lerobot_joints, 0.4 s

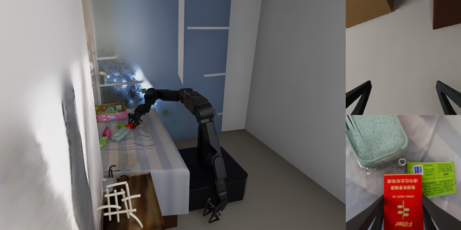R joints -82 42 96 -111 -62 -39 64, 613 -169 35, 59 2 -81, 49 -81 33, 51. L joints -8 -19 7 1 -4 0 59, 156 455 -492, 79 20 -58, 0 -95 -32, 99. Torso joints 253. Base. Camera 717 1547 796, -25 -90 -37, -96 26 0
{"right_j1.pos": -81.8, "right_j2.pos": 42.4, "right_j3.pos": 95.9, "right_j4.pos": -111.4, "right_j5.pos": -61.8, "right_j6.pos": -39.3, "right_j7.pos": 64.3, "right_grip.pos": 51, "left_j1.pos": -8.4, "left_j2.pos": -19.0, "left_j3.pos": 7.0, "left_j4.pos": 0.6, "left_j5.pos": -4.3, "left_j6.pos": -0.4, "left_j7.pos": 59.4, "left_grip.pos": 99, "t1.pos": 252.7, "forward.pos": 0.0, "left.pos": 0.0, "turn_left.pos": 0.0}

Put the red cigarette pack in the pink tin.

{"right_j1.pos": -82.7, "right_j2.pos": 43.4, "right_j3.pos": 94.7, "right_j4.pos": -111.4, "right_j5.pos": -63.8, "right_j6.pos": -36.9, "right_j7.pos": 65.6, "right_grip.pos": 10, "left_j1.pos": -8.4, "left_j2.pos": -19.0, "left_j3.pos": 7.0, "left_j4.pos": 0.6, "left_j5.pos": -4.3, "left_j6.pos": -0.4, "left_j7.pos": 59.4, "left_grip.pos": 99, "t1.pos": 252.7, "forward.pos": -0.1, "left.pos": 0.0, "turn_left.pos": 0.0}
